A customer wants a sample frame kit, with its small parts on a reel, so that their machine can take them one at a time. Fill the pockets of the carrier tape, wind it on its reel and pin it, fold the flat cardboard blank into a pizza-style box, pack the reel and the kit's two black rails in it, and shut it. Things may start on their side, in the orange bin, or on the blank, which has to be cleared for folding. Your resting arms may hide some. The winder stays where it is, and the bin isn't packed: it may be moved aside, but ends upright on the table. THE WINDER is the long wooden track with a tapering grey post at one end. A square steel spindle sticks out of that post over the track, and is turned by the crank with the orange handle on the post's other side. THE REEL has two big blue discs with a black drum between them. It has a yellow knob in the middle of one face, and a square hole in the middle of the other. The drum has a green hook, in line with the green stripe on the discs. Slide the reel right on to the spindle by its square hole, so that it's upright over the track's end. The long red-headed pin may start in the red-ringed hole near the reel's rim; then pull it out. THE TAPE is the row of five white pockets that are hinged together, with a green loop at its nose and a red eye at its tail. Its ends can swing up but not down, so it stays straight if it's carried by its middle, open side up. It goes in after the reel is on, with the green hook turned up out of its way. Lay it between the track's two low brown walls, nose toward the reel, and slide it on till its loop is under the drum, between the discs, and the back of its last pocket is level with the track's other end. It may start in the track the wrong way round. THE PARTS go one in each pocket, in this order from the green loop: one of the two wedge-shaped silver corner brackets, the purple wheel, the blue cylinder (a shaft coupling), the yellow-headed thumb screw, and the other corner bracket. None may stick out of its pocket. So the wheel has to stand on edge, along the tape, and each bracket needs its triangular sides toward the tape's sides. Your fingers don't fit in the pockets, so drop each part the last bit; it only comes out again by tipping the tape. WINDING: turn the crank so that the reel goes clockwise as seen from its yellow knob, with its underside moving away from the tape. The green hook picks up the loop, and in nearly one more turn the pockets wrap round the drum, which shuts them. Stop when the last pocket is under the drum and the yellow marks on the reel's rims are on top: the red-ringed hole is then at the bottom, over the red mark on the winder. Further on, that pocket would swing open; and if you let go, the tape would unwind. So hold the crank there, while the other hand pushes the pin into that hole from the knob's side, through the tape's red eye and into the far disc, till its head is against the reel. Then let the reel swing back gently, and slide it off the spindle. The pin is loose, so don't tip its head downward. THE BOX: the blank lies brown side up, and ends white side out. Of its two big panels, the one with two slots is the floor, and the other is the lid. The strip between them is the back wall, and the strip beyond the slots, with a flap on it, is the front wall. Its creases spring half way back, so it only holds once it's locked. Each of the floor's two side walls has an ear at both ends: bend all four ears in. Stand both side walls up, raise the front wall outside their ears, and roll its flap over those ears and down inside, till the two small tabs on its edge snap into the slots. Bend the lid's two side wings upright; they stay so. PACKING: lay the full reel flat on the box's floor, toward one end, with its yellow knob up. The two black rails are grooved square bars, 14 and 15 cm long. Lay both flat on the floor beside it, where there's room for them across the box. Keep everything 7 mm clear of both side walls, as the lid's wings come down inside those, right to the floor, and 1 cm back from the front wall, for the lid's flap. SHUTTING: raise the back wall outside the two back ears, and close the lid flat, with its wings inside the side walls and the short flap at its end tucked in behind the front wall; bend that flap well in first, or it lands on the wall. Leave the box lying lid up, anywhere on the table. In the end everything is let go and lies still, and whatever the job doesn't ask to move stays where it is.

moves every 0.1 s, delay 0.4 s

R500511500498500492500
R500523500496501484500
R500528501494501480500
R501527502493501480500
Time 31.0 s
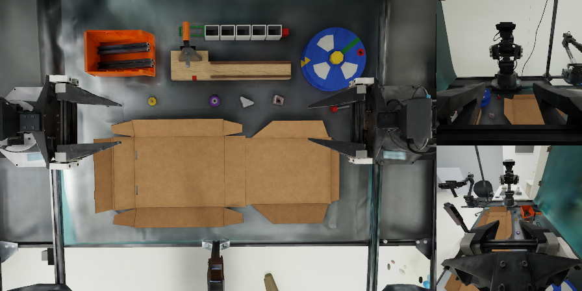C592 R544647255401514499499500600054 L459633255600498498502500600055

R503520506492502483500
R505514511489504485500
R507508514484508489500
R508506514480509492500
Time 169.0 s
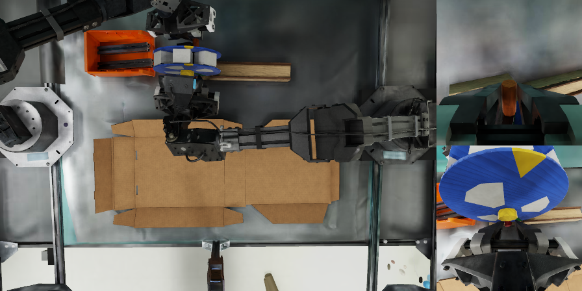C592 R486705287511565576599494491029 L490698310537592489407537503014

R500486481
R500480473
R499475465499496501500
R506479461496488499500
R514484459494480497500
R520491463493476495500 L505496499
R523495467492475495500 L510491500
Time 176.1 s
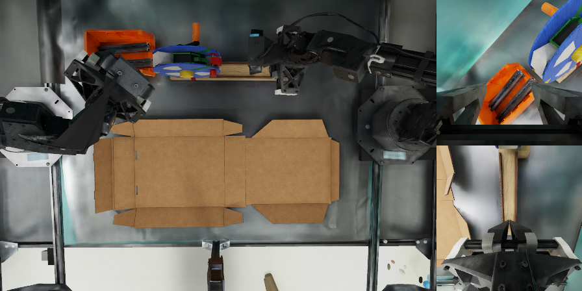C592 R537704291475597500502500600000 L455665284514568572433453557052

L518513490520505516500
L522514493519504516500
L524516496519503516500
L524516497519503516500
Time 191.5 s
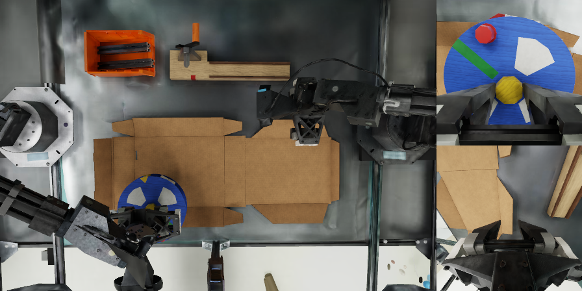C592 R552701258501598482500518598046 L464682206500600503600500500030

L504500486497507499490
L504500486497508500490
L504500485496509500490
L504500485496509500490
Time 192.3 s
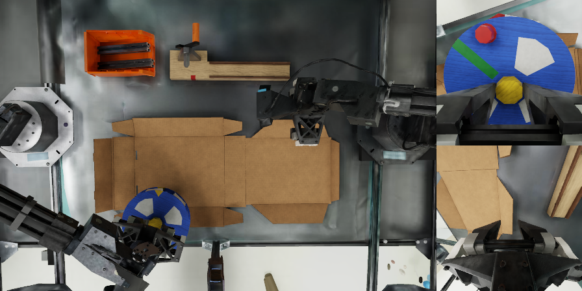C592 R552701258501598482500518598046 L466683198499600503595502468030

L502499493496500500490
L502499493496500500490
L502499493497500500490
L502499495
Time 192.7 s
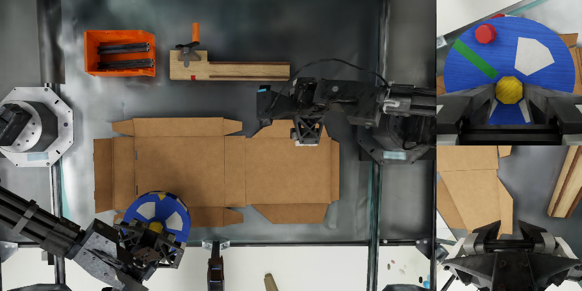C592 R552701258501598482500518598046 L466683197500600503593501463030

L501499497
L501499498
hold
hold
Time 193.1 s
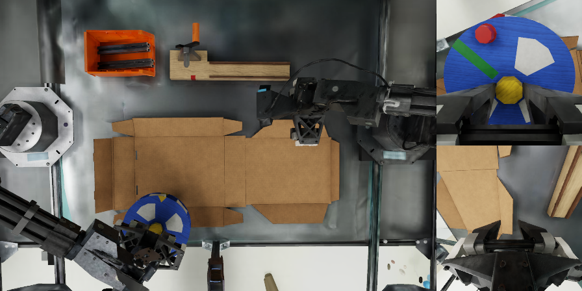C592 R552701258501598482500518598046 L466683195499600501593501463030

hold
hold
R500508499
R500517498
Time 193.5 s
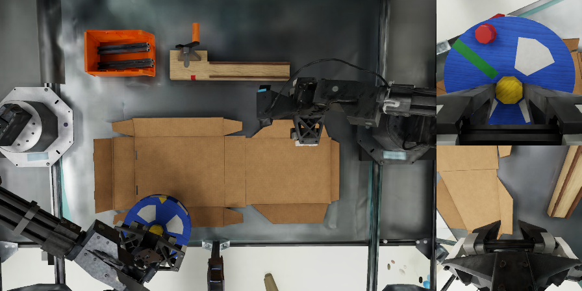C592 R552701258501598482500518598046 L466683195499600500593501463030

R501515498
R502514499
R502515498
R501516498
R501510498
R502508498
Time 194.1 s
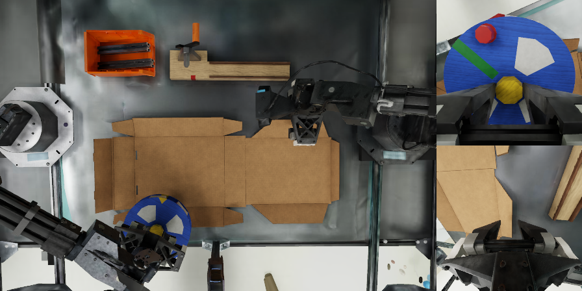C592 R552705258500598482501518598046 L466683195499600500593501463030

R502509498
R502510498
R502510498
R501509497
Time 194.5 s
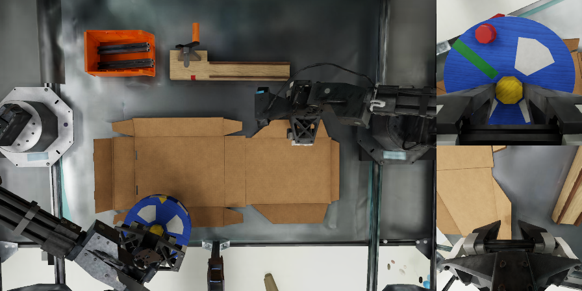C592 R552709258500598482501518598046 L466683195499600500593501463030

R502508498
R501505498
R502503498
R502501498
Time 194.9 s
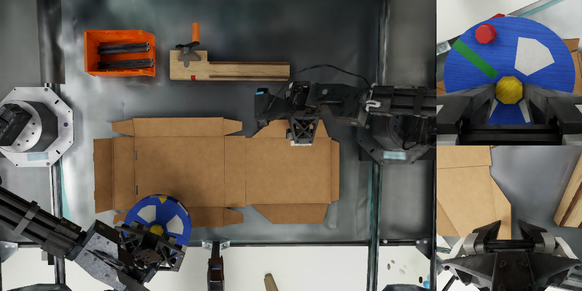C592 R552712258500598482501518598046 L466683195499600500593501463030

R502501499
R501501499
R501501499
R501501499
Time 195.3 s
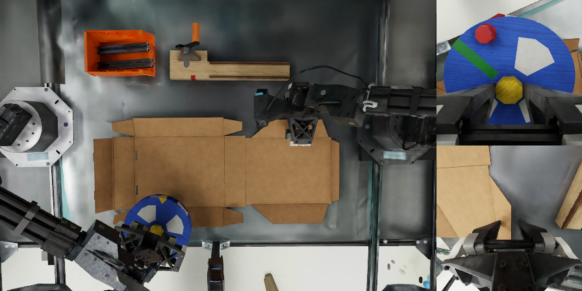C592 R552714258500598482500518598046 L466683195499600500593501463030

hold
R501501497496499500477
R501501493491499500477
R502500493487500499486
R501500494486502499495
R500497493492502499490
R498494494498502500491
R498492495507500500489
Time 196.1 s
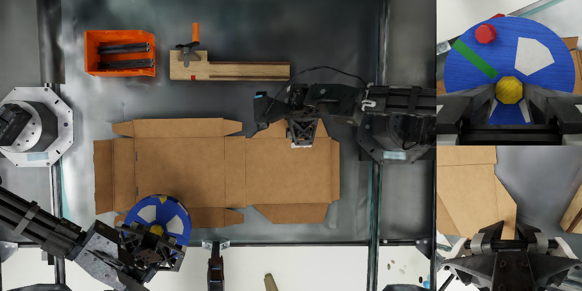C592 R552714256500596474498526596027 L466683195499600500593501463030

R499490494514500501490
R498490493517499501489
R498491493518498502491
R499492493518498501491
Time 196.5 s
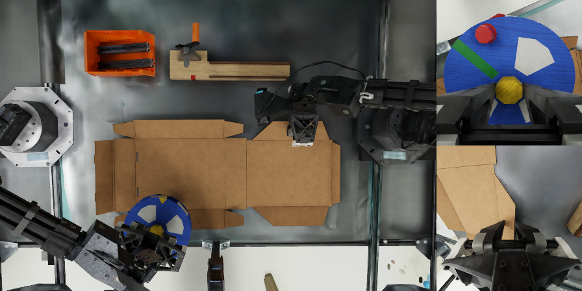C592 R553713254501595468500532595023 L466683195499600500593501463030

R499492493518498501491
R499493492517498501491
R498494492516498501490
R498495493512498501492
